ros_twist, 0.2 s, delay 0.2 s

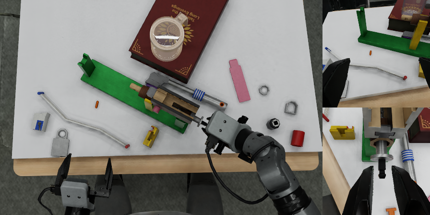R 234 -124 116, 42 58 -70, 86 -51 9, 21. L 162 144 156, 93 -15 -32, -16 -99 -1, 82. Camera 125 -11 952, 18 -1 -98, -4 -100 0

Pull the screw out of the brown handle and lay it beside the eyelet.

right_twist: {linear: {x: 0.000, y: 0.000, z: 0.000}, angular: {x: -0.01, y: -0.02, z: -0.01}}
right_gripper: {position: 0.000}
left_twist: {linear: {x: 0.000, y: 0.000, z: 0.000}, angular: {x: 0.00, y: 0.00, z: 0.00}}
left_gripper: {position: 0.082}
